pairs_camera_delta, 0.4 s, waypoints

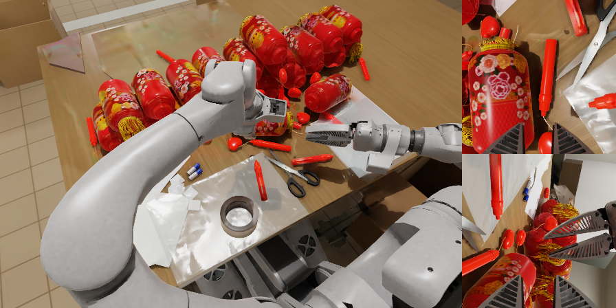R 229 -58 792, -94 -10 33, -25 -45 -86, 31. L 63 -72 813, 18 17 97, -10 98 -16, 29. Camera 749, 0 -58 -81

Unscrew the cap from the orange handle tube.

R: position x=+2 y=+2 z=+5 rotation rx=-30.4 ry=-2.4 rz=+10.3 grip=+2 | L: position x=+9 y=+6 z=+25 rotation rx=-2.5 ry=-1.4 rz=+2.9 grip=+1
